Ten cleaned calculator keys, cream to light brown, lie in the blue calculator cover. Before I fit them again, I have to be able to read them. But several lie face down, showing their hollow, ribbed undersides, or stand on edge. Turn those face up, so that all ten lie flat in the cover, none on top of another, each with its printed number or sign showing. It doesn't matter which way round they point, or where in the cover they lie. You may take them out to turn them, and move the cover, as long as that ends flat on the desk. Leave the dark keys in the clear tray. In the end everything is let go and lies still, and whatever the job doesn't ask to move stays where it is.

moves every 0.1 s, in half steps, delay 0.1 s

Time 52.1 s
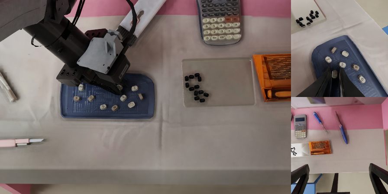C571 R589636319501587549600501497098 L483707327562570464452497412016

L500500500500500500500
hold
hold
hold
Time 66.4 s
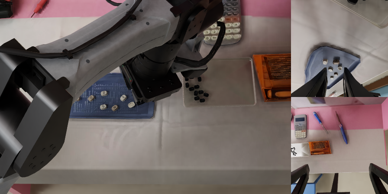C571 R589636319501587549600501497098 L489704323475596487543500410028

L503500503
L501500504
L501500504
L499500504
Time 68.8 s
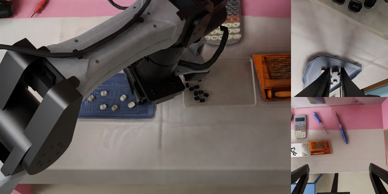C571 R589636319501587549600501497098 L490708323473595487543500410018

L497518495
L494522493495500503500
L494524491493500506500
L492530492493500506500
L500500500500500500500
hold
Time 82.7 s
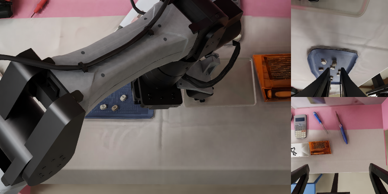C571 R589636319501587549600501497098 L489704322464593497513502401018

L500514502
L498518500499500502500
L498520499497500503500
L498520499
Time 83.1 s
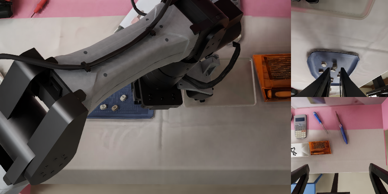C571 R589636319501587549600501497098 L489705322463593497513502401018

L500520500499500502500
L498516500499500502500
L500516500
L500518500498500500500
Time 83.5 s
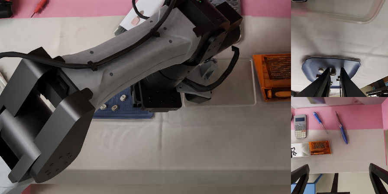C571 R589636319501587549600501497098 L489708322461592496513501401018

L498522499497500503500
L498522499
L497528497
L495534497495500505500
L492536494493500506500
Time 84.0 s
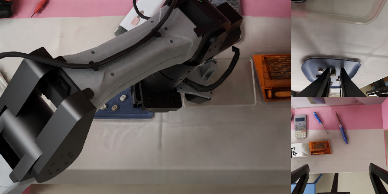C571 R589636319501587549600501497098 L489708322460592495513501401018

L500500500500500500500
hold
L500500502
hold
L502500501502500500487
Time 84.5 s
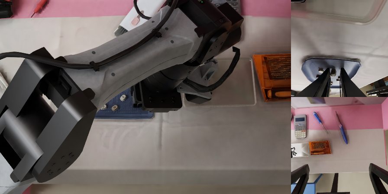C571 R589636319501587549600501497098 L489708322460591496513501401018

L502502501500500500487
hold
hold
hold
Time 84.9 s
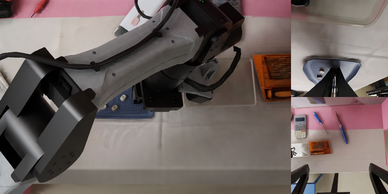C571 R589636319501587549600501497098 L489708322460592496513501401006

hold
L505474503504500493500
L510446508511500485500
L511434510512500483500
L513420509516500480500
L510430508515504468500
L505448505512506458500
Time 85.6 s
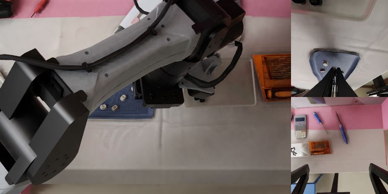C571 R589636319501587549600501497098 L490703323465594500513505401006

L495464495506516433500
L487474489502526411500
L479470483498534400500
L485466473496542394500
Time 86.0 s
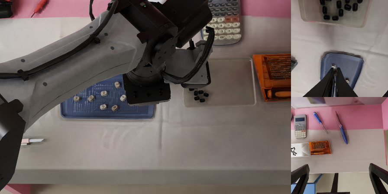C571 R589636319501587549600501497098 L491701327509599513511512401006

L497476464494550392500
L503484454491554391500
L507498447485550405500
L510502442482544420500
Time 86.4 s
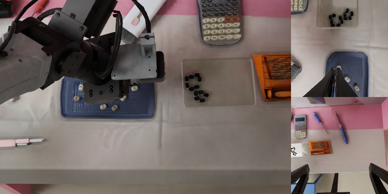C571 R589636319501587549600501497098 L488703327558581507501508400006

L515510445482534443500
L508528449478526462500
L501526456482518476500
L499516469489512482500
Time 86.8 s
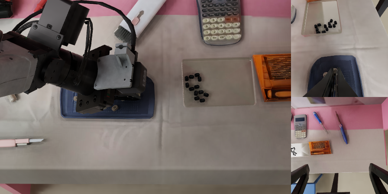C571 R589636319501587549600501497098 L490706323573568493491500400006

L499502478495508487511
L495502479496506491511
L493502481496504493507
L491502482496504493500
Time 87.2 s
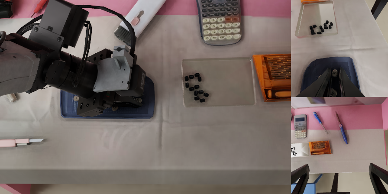C571 R589636319501587549600501497098 L491707322576565490488498401016

L492504484497504495500
L492502484499504494500
L495482489504504491500
L496460493510504489500
L497454495513504486500
L497446497515504486500
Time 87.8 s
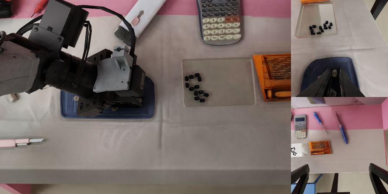C571 R589636319501587549600501497098 L491706321576564490488499401016

L489444490512488491533
L480442484507472496533
L461452475498436509516
L445468470490406517500
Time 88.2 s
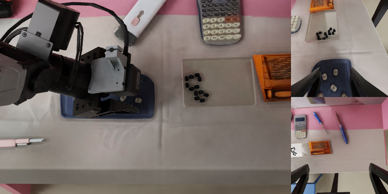C571 R589636319501587549600501497098 L488699321577564505500507400048

L436488465479386524500
L427500473472374528500
L421506483469366526500
L415506488469360526500
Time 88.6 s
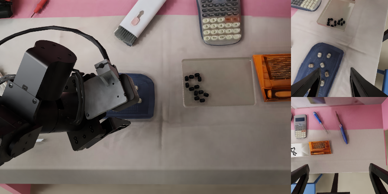C571 R589636319501587549600501497098 L481698312555578531549500413048

L421502497478376520500
L436490510488392511500
L465468525504422499500
L481470521507446494500
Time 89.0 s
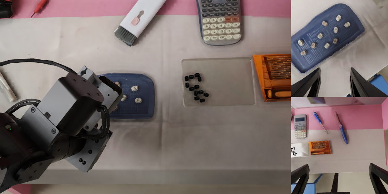C571 R589636319501587549600501497098 L471701308525589539584501445048

L488478517507468494500
L495480512507482494500
L499482511507492496500
L500484508505496497500
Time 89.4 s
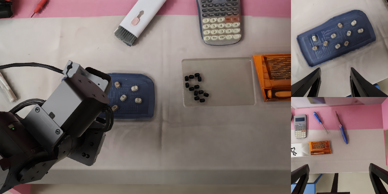C571 R589636319501587549600501497098 L469700310518588543592501460048

L501484506505498497500
L503484505505498497500
L501484506505498497500
L501484506505498497500
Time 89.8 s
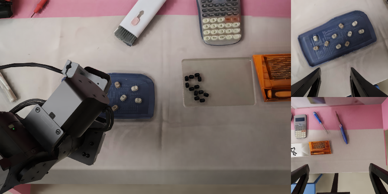C571 R589636319501587549600501497098 L469700310517588544592501461048

L501484506505500497500
L503484505505500497500
L503484505505500497500
L501484506505500497500
L501484506505500497500
L503484505505500497500
L503484505505500497500
L503484505505500497500
L503484505505500497500
L501484506505500497500
L501486506
L501486504
L501486504
L501486504
L501486504
L501486504
L501490504
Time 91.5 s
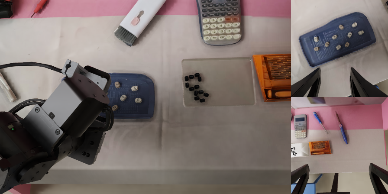C571 R589636319501587549600501497098 L469698310518588545592501461048

L500496502
hold
hold
hold
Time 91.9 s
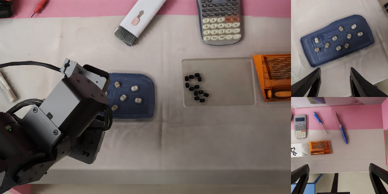C571 R589636319501587549600501497098 L469698310518587545592501461048

hold
hold
hold
hold
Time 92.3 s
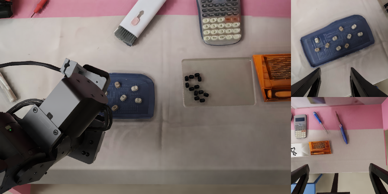C571 R589636319501587549600501497098 L469698310518587545592501461048

hold
hold
hold
hold
